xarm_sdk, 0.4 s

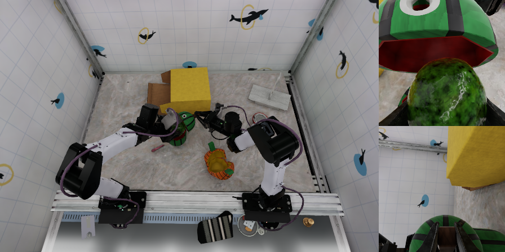R 363 -16 139, 56 83 -8, 5 -13 -99, 15. L 296 78 118, 36 -67 -65, -88 -48 0, 54. Camera -165 -14 946, 50 4 -87, 2 -100 -3
right.set_servo_cartesian([362.8, -15.7, 138.9, -94.5, -6.7, -33.3])
right.set_gripper_position(137)
left.set_servo_cartesian([296.2, 78.0, 118.4, 179.8, -49.5, -61.4])
left.set_gripper_position(497)

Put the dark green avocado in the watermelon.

right.set_servo_cartesian([360.9, -13.4, 137.8, -94.8, -6.8, -32.8])
right.set_gripper_position(0)
left.set_servo_cartesian([299.1, 84.5, 85.4, 179.2, -47.1, -57.8])
left.set_gripper_position(439)
